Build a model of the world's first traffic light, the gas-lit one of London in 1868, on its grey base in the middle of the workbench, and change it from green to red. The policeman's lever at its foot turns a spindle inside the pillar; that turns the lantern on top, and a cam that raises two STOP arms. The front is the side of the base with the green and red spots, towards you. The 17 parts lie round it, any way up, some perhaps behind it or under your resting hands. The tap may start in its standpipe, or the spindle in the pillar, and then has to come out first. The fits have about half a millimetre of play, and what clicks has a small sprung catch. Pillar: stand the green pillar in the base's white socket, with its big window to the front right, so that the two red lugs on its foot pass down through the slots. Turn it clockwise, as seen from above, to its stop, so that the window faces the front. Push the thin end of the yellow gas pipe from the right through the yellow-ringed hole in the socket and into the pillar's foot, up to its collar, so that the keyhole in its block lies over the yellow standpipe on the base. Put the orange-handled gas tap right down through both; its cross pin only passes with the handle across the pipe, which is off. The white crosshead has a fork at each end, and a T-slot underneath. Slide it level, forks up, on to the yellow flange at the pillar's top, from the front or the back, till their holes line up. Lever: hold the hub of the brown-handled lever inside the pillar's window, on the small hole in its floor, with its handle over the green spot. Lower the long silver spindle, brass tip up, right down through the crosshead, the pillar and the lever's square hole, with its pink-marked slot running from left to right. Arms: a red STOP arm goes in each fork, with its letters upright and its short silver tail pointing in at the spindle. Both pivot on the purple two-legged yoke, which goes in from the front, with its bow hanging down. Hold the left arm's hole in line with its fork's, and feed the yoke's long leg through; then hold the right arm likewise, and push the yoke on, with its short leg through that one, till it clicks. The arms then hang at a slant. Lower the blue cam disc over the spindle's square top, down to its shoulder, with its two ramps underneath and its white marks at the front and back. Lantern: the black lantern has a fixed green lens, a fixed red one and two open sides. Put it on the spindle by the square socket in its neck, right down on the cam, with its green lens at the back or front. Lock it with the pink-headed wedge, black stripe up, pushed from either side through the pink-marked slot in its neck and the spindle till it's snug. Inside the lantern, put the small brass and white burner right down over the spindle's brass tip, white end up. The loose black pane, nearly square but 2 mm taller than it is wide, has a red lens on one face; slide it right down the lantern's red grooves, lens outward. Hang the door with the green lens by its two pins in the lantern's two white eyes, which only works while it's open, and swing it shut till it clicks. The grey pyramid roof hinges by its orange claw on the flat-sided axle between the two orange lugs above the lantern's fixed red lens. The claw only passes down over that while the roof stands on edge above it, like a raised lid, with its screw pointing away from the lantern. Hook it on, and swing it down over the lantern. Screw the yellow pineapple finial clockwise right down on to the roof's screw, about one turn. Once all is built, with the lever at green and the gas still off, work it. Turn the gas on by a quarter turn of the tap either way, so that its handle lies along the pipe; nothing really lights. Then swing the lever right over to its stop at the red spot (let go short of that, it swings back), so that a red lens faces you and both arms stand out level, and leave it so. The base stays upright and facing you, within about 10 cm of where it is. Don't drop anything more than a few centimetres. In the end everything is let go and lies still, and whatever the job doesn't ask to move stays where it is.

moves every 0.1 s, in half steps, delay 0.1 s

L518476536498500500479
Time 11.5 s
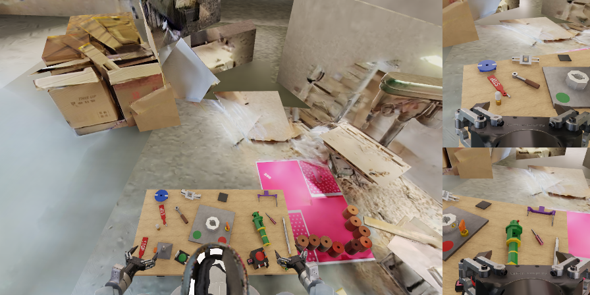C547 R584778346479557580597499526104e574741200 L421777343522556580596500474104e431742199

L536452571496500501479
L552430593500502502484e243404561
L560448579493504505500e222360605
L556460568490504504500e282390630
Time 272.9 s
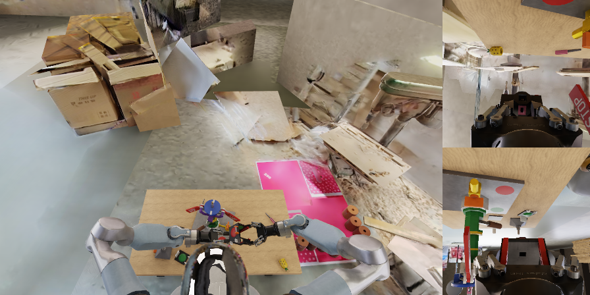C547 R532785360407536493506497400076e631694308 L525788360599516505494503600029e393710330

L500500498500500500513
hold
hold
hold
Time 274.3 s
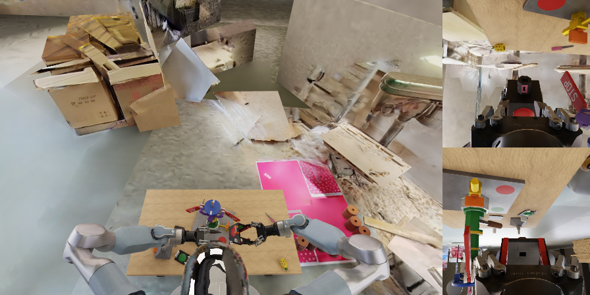C547 R532784360407537494505496400076e632693307 L506779357599515506494503600042e380701317

R473386535499508480490 L447418464e438458409
R465386534498506478490 L449414464
R458394537498508476490 L450414466
R451400545500508474490 L450416466
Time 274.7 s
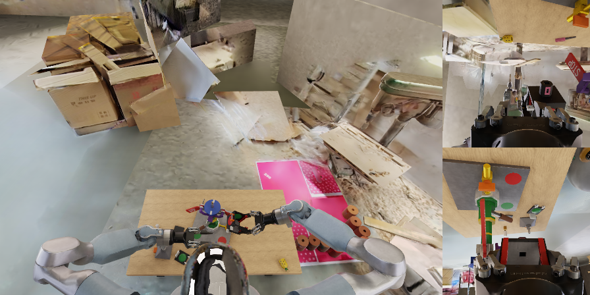C547 R528765368415553499496492400076e634684301 L495764350599516506494503600042e369693300

R441408546501506469490 L449416464
R435414549503506467490 L449416464
R440432542504504473490 L472448480
R447448537504504477490 L495480497
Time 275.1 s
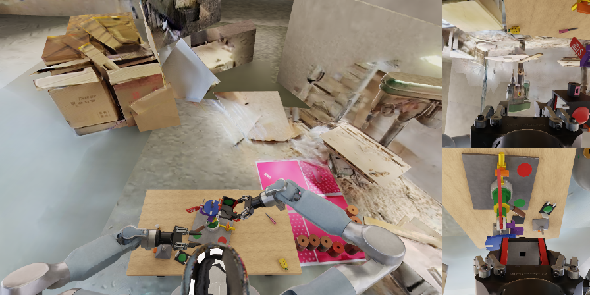C547 R517748378429570504487492401076e629673309 L485748343599516506494504600042e363689279

R454458538502506477490e444432554
R472470525504502487490e461446533
R480480526504502485490
R476486526501506484490
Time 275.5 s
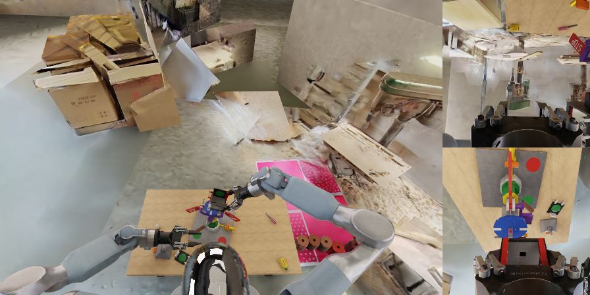C547 R509741383439579507484496401076e620662318 L484747343599516506494503600042e362689277

R464474526504504485490
R475478522502504488490e449440521
R479482520503502491490e449436513
R491490520503502491490
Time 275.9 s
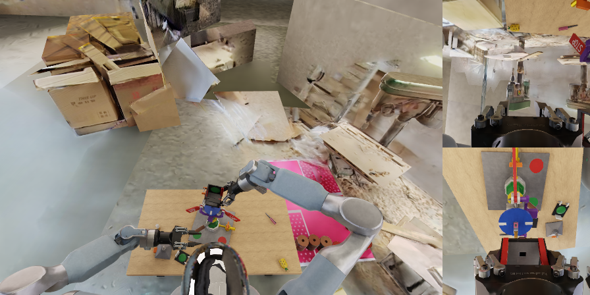C547 R502737387447584508481498402076e610654324 L485747343599516506494503600042e362689277

R496502513501502494490
R497510509e474470502
R499512504e472466501
R503512508501502496490
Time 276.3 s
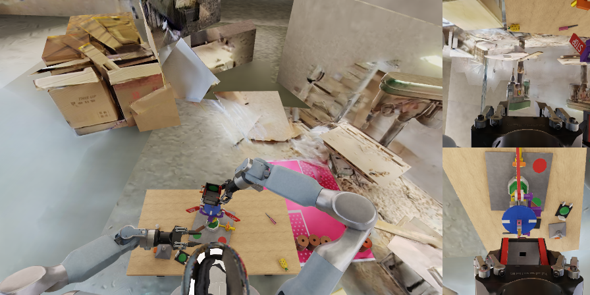C547 R501738389449586509480499402076e605647325 L485747343599516505494503600042e362689277

R499510508
R497510505
R499510504e476474500
R498506502e477472498
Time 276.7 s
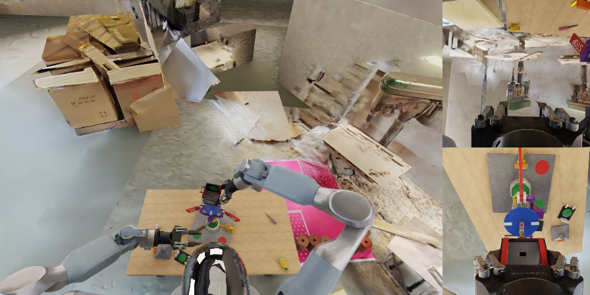C547 R500740390450586510480499402076e602645326 L485747343599516505494503600042e362689277

R505500505
R503500504
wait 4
R502500500500498498490
R504502499502496498490
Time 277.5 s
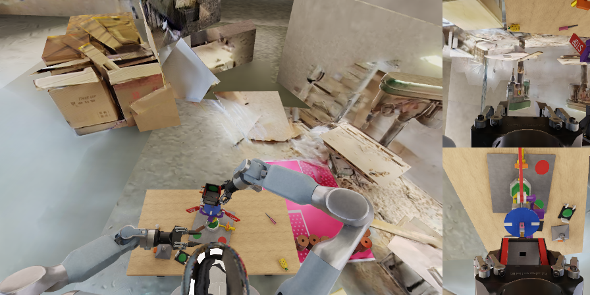C547 R501740390451587510480500402076e599641325 L485747343599516505494503600042e362689277

R504502499502494498490
R504502497e482482499
R502502500e481480497
R502504500
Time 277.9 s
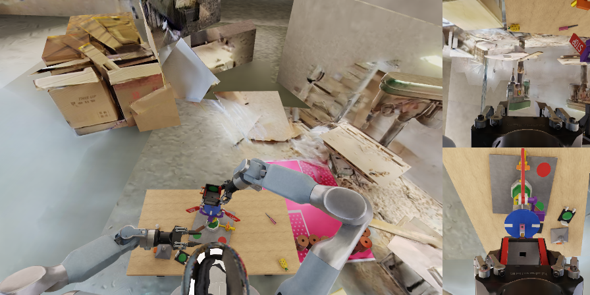C547 R501741390452587509483501402076e598640325 L485747343599516505494503600042e362689277

R500508498
R500508498
R499512496
R499514496e488496504
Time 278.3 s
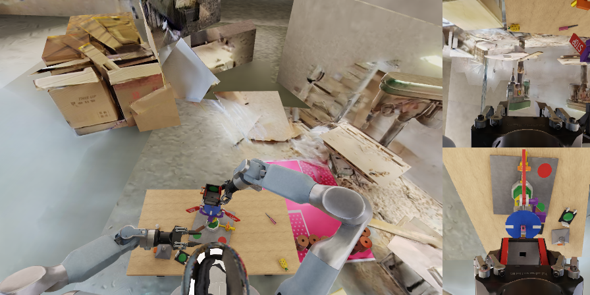C547 R501742391452587510483501402076e597639325 L485747343599516505494503600042e362689277

R499516496e488496504
R502514498
R500514498
R501516496
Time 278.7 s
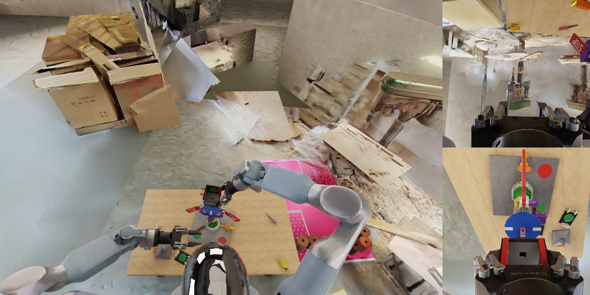C547 R501744391452587510483501402076e595639326 L485747343599516505494503600042e362689277

R501516496
R502516498
R502516498
R500516498
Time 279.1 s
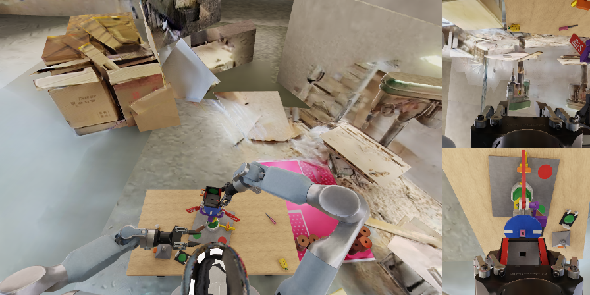C547 R501747390452587510483501402076e595640327 L485747343599516505494503600042e362689277

R500514498
R501514496
R502514498
R501516496
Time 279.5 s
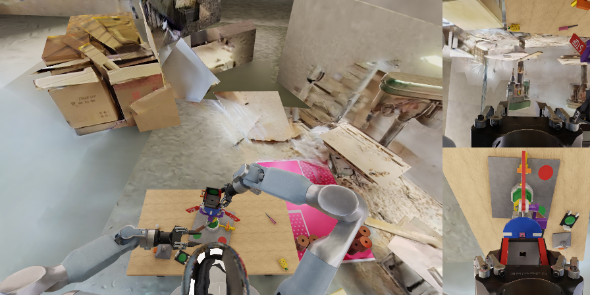C547 R501749390452587509483501402076e595641328 L485747343599516505494503600042e362689277

R500516498
R500516498
R502516498
R502514498
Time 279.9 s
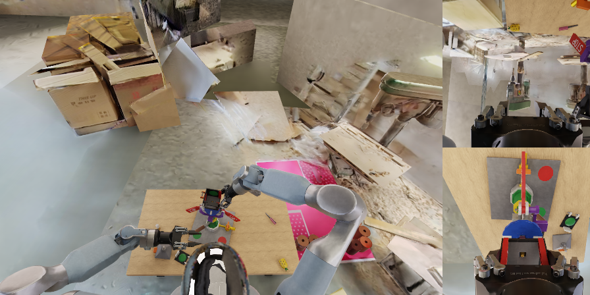C547 R501752390452587509483501402076e595642329 L485747343599516505494503600042e362689277

R500516498
R500516498
R502516498
R502512500
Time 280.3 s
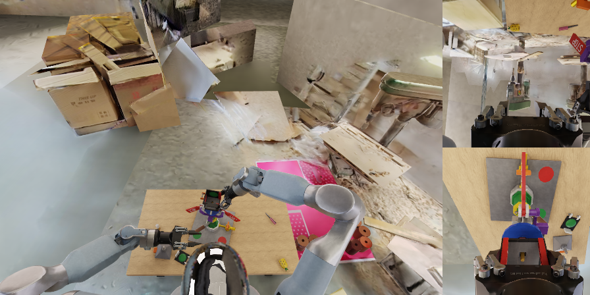C547 R501754390452587509483501402076e595643330 L485747343599516505494503600042e362689277

R502510500
R502508500
R504506499
R500500500
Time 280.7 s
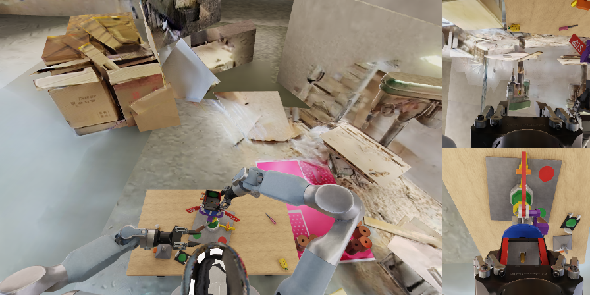C547 R501755390451587509483501401076e595643330 L485747343599516505494503600042e362689277

hold
hold
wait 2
R500500500500500500514
R500500500500500502511
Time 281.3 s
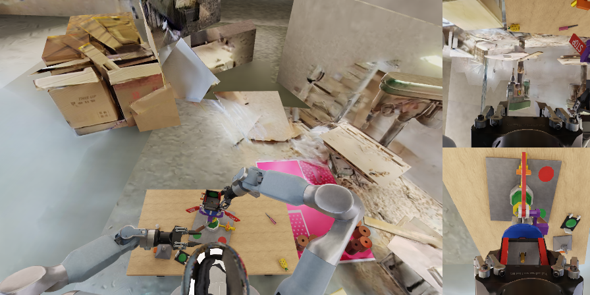C547 R501755390452587509483501402076e595643330 L485747343599516505494503600042e362689277

R500500500500500502508
hold
R499502496
R499502496
